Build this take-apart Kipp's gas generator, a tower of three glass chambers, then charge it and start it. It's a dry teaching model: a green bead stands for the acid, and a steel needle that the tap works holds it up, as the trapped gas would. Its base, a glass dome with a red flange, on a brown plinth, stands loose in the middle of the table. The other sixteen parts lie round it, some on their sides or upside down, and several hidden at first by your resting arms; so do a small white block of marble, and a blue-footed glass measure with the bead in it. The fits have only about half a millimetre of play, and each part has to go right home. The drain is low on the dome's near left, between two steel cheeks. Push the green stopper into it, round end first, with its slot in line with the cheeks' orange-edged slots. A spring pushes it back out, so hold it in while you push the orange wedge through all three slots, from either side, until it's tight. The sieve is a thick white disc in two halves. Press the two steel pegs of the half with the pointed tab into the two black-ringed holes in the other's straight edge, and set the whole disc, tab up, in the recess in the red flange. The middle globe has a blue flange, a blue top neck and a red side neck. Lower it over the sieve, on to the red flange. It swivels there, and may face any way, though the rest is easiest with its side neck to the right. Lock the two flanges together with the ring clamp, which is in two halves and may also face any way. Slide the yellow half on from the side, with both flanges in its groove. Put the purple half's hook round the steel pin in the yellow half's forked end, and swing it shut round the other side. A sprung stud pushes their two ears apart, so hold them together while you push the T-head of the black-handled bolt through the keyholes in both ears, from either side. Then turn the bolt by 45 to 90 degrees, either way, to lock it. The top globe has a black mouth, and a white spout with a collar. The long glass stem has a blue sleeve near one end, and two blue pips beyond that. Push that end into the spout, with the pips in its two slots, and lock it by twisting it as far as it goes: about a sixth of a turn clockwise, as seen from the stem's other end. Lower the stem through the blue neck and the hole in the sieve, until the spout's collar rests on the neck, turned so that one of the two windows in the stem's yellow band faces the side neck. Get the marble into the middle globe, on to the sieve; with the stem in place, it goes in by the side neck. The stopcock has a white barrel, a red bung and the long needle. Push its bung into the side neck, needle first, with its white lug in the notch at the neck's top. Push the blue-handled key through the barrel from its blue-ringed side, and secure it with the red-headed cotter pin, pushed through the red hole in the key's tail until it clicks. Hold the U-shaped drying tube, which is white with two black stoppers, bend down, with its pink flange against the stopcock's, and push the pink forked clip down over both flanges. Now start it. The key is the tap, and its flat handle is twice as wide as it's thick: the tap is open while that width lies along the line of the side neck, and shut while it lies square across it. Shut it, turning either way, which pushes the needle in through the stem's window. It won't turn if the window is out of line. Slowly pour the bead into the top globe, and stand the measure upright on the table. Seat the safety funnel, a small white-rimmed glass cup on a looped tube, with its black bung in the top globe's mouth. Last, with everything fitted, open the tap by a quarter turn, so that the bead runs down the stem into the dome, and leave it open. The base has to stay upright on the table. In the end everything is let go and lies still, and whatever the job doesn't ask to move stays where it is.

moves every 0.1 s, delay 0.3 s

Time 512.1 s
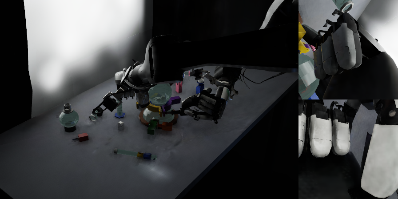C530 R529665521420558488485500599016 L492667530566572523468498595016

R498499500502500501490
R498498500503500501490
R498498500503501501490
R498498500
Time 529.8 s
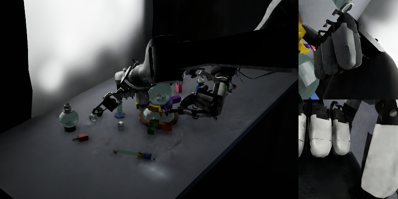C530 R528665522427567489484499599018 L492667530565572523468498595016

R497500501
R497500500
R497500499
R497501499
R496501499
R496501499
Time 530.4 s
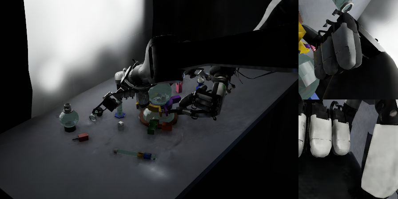C530 R527665521427567488483499599018 L492667530565572523468498595016

R496500499
R497500499
R497500499
R497500499
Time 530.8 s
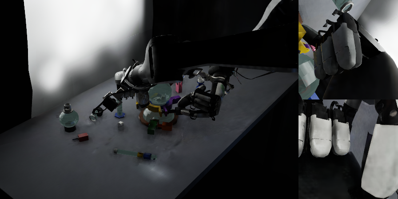C530 R526665521427567488483499599018 L492667530565572523468498595016

R496500499
R496500499
R496500499
R496500499
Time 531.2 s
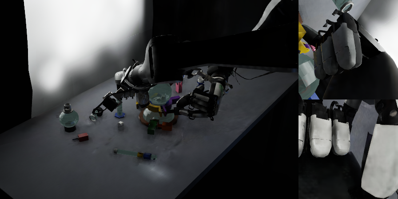C530 R525665521427567488483499599018 L492667530565572523468498595016

R496500499
R496500499
R496500499
R497500499
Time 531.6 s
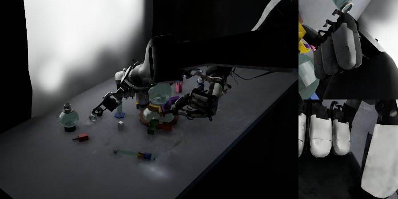C530 R524665521427567488483499599018 L492667530565572523468498595016

R497500499
R498500499
R498500499
R498500499
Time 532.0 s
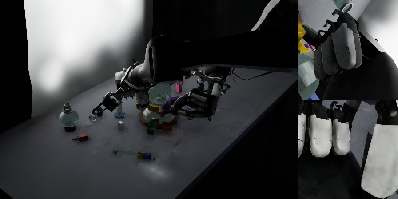C530 R523665521427567488482499598018 L492667530565572523468498595016

R498500499
R498500499
R498500499
R498500499
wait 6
R500500500503500500490
R500500501507500501490
R499500502512501502490
R500499502515501502490
R500499502516501503490
R501499501516500503490 L502500501
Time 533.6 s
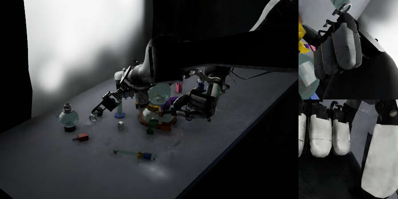C530 R523665520426567493482491598018 L491667530565572523468498595016

R501499500516500503490
R501499500516500503490
R501499500516499504490
R501499500516499505490
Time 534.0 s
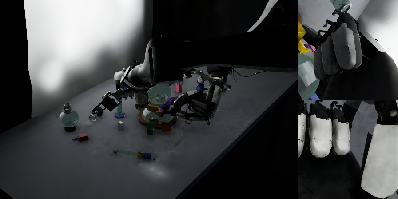C530 R523665520425565507483470594018 L491667530565572523468498595016

R501499500516498505490
R501499500516498505490
R500499499516497505490
R500499497515497506490
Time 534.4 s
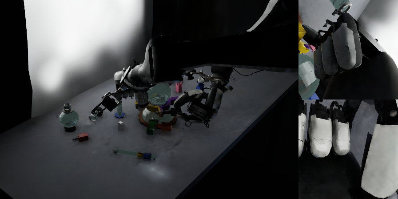C530 R523666519422560520485451586018 L491667530565572523468498595016

R500499497516497506490
R501499497516496506490
R501499497516495505490
R501500498517495505490
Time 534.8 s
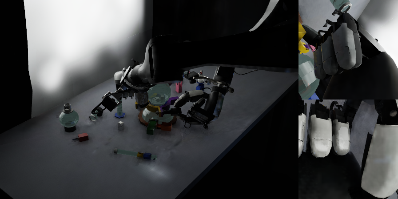C530 R523666519420551531487434574018 L491667530565572523468498595016

R502500498517495505490
R503501498518494504490
R502501498518494504490
R502501498518494504490
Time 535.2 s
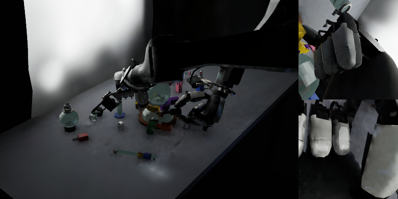C530 R523667519417540539489420559018 L491667530565572524467499595016

R502501498512495503490
R502500498506496502490
R501500499503497501490
R501500500502498501490
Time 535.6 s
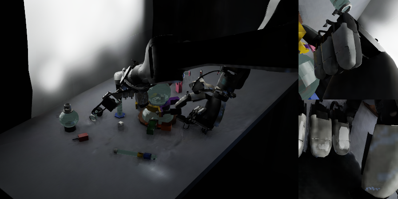C530 R523667520415529543491410543018 L491667530565572524467499594016

R501500500502498501490
R501501500501499500490 L500500500
R500501501 L501500500
R500501501500500500524
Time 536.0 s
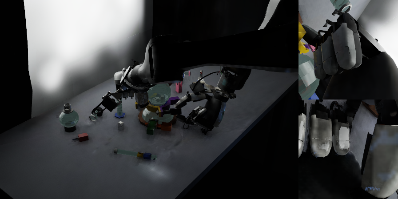C530 R523667520414528543491410542018 L491667530565572524467499594016

R500501501500500500524
R500501500500500500520
R502503505500502499511
R503503508501503498508
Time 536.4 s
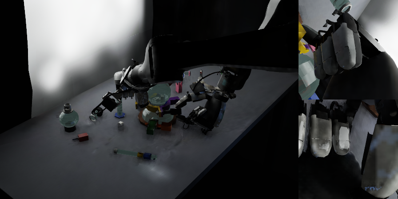C530 R522667518413527541492409542024 L491667530565572524467499595016

R503503507501502498506
R502502504500501499505
R501501502500501500505 L498501499
R500501502500501500505
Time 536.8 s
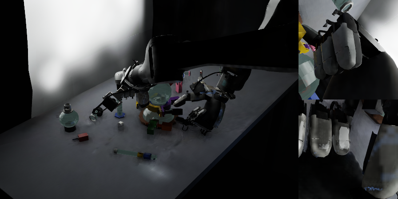C530 R522667517413527541492410542031 L492667530565572524468498595016

hold
hold
R500490495 L498500499
R500481491
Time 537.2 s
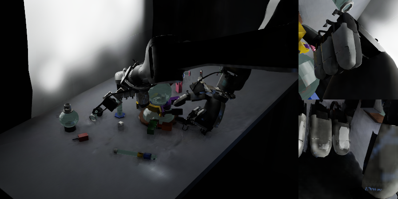C530 R522667518413527542492410542032 L492667530565572524468498595016

R500473485 L499500499500499501523
R499471482 L499500499500499501523
R499480487 L499500499500500500516
R500491494 L493500497499500502511
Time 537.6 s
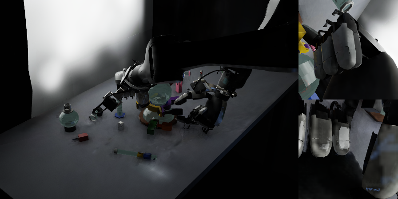C530 R523662516414528542491410542032 L492667530565572524467498594016

R500498499 L492500497499499502508
L491493498500499501506
L490487498500499501505
L489483498500499501505
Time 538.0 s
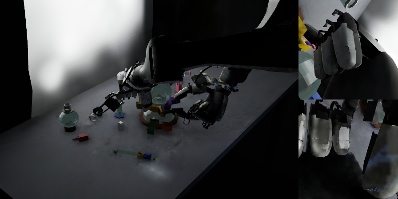C530 R522657512413527541492410542032 L494668531567571523469498595028

L488483497500499502505
L489486497500499502505
L491491498
L492492498
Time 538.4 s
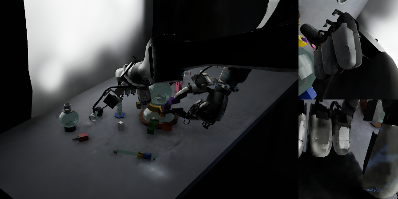C530 R522657512413527542492410542032 L492663530567571523469498595029

L492493498
L491491498
L491491498
L491491498
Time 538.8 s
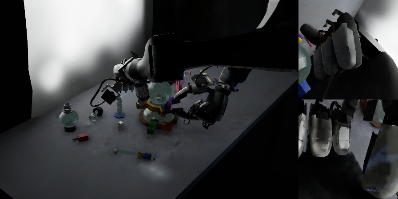C530 R522657512413527542492410542032 L491660530567571523469498595030

L492493497
L493496498
L495498498
L496499498
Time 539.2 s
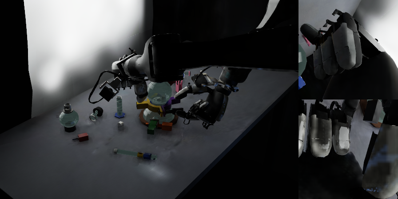C530 R522657512413527542492410542032 L490658530567571523469498595030

L496499498
L496499498
L496499498
L498500499
hold
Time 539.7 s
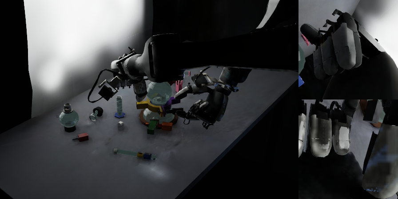C530 R522657512413527542492410542032 L489657530566571523469498595030

hold
hold
L492499494499500503500
L484497488498500506500
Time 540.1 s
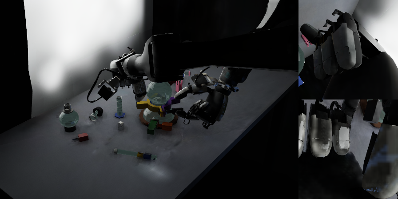C530 R522657512413527542492410542032 L489657530566571523468498595030

L476495481497499508506
L471493477497499510506
L471493476497499510505
L471493476496499510506
L471493476496499510506
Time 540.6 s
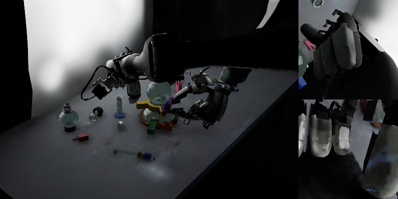C530 R522657512413527542492410542032 L481656524558579520469498595031

L474492478497499509505
L473493476497499510506
L472494475496499510506
L473495474495499509506
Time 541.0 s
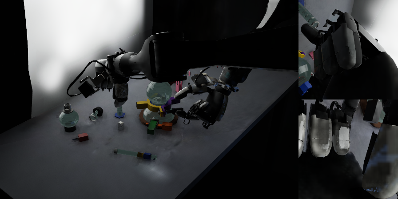C530 R522657512413527542492410542032 L470654515546587516469499595032

L472493474496499509505
L472492474496499510505
L473493475496499509505
L483496483498499505505
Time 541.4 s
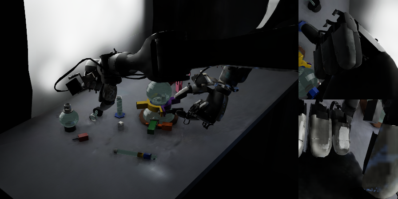C530 R522657512413527542492410542032 L460651506533594511469500595033

L486497486498499504505
L488497487498500504500
L488497488498500504500
L489497489498499504500
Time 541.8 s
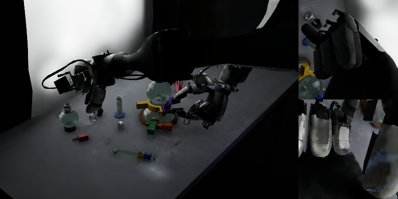C530 R522657512413527542492410542032 L452649499524597507468500595034

L490497491498499503500
L493498493499500502500
L493498494499500502500
L494499494499500502500
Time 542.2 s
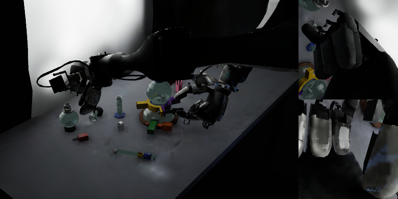C530 R522657512413527542492410542032 L449648496519598505469502595034

L494498494499500502500
L495499494
L496499496
L498500498
